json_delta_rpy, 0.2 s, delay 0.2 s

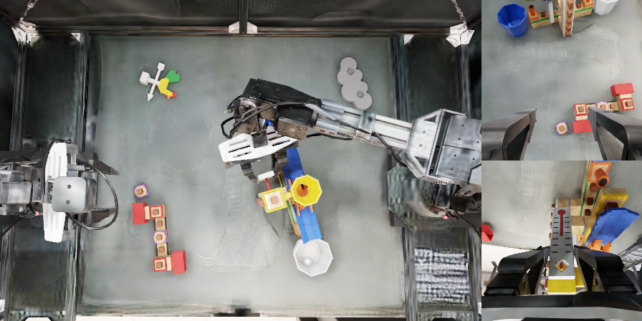R 28 -45 178, -50 -14 -85, 28 -96 0, 32. L -7 237 270, 0 -57 -82, -100 0 0, 55. Camera -8 10 864, 10 -1 -100, 1 -100 1

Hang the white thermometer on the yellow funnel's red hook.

{"right": {"position": {"x": -5.5, "y": -1.8, "z": -2.7}, "grip": 0.30}, "left": {"grip": 0.91}}
